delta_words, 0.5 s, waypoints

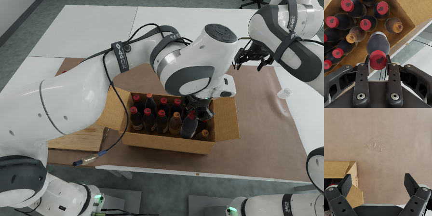R 383 539 532, 1 100 0, 99 -1 -11, 88. L 111 540 298, -2 100 0, 64 1 -77, 32. Camera 871, -1 85 52, 100 1 0

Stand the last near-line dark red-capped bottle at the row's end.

L left 30 up 135 away 14 ccw 1 tipright 1 close 32
